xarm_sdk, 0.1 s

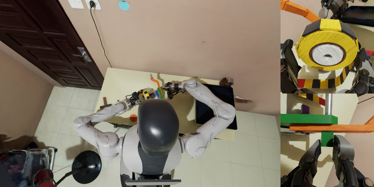R 469 -142 156, 15 85 -51, 63 32 71, 21. L 385 10 174, 42 -91 4, -90 -42 -11, 102. Camera 26 56 1227, 34 1 -94, -1 -100 -1
right.set_servo_cartesian([468.7, -141.9, 155.9, 125.4, -29.0, 151.2])
right.set_gripper_position(146)
left.set_servo_cartesian([385.4, 9.6, 173.9, -70.8, -83.5, -174.2])
left.set_gripper_position(717)

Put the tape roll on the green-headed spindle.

right.set_servo_cartesian([463.4, -145.9, 163.2, 122.5, -27.2, 152.5])
right.set_gripper_position(0)
left.set_servo_cartesian([388.2, 4.9, 171.8, -76.2, -83.8, -168.7])
left.set_gripper_position(430)
